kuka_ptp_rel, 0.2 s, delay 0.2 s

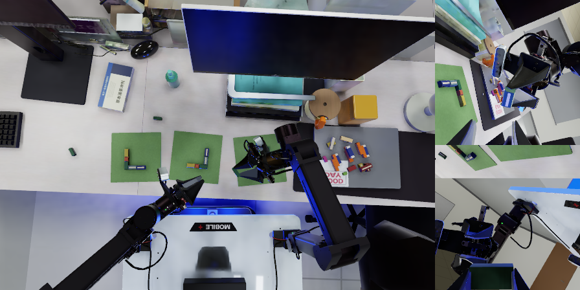R joints 13 98 80 -74 -62 46, 262 -86 191, -25 85 -47, -66 -50 -56, 30. L joints -45 60 18 41 9 -64, 233 39 200, 58 -81 -5, -29 -26 92, 28. Camera 273 4 958, 9 -3 -100, -1 -100 3

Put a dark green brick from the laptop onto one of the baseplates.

R: PTP_REL {A1 1.84, A2 1.53, A3 1.88, A4 1.52, A5 -0.41, A6 3.66}
R: GRIP(0.0)
L: PTP_REL {A1 0.00, A2 0.00, A3 0.00, A4 0.00, A5 0.00, A6 0.07}
L: GRIP(28.0)
